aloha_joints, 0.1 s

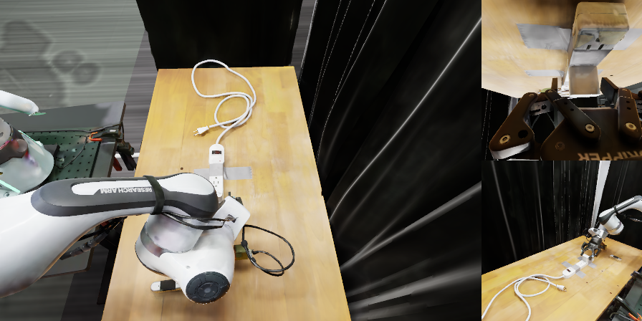R joints -71 67 47 -107 -4 129 -122, 527 -73 55, -1 77 -64, -100 -2 0, 63. Camera 583 -395 727, 2 55 -84, 100 -4 0
[-1.231, 1.166, 0.814, -1.863, -0.062, 2.248, -2.126, 0.75]

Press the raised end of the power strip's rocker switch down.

[-1.210, 1.007, 0.862, -2.003, -0.067, 2.313, -1.983, 0.76]
